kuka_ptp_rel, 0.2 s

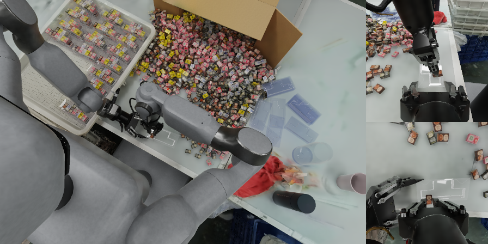R joints 3 68 -65 106 166 -13 86, 229 12 32, -26 -4 -96, 15 -99 0, 15. L joints 151 48 -49 -117 -52 -20 -14, 239 34 10, 11 -76 -64, -99 -14 -1, 66. Camera 142 -197 1007, 20 12 -97, 51 -86 0

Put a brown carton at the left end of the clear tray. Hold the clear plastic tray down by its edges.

R: PTP_REL {A1 0.61, A2 0.05, A3 -0.51, A4 0.06, A5 0.27, A6 0.14, A7 -0.38}
R: GRIP(11.3)
L: PTP_REL {A1 -0.03, A2 0.04, A3 0.07, A4 0.00, A5 -0.01, A6 -0.06, A7 -0.03}
L: GRIP(61.2)
